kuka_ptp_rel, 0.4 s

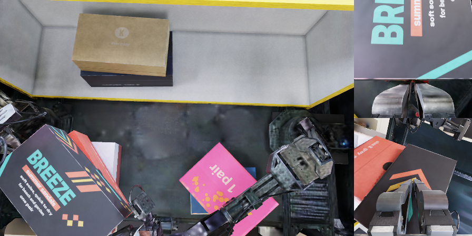R joints 36 29 -30 -53 38 132, -317 136 292, -8 92 -38, -33 34 88, 0. L joints -42 -59 30 -5 88 0, -105 377 311, -41 -32 -85, -70 71 7, 0. Camera -147 -29 989, 20 1 -98, 4 -100 0

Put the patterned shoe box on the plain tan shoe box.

R: PTP_REL {A1 -1.07, A2 -4.35, A3 2.22, A4 5.02, A5 -0.95, A6 -6.56}
L: PTP_REL {A1 1.18, A2 1.69, A3 -3.48, A4 0.41, A5 1.42, A6 -1.23}
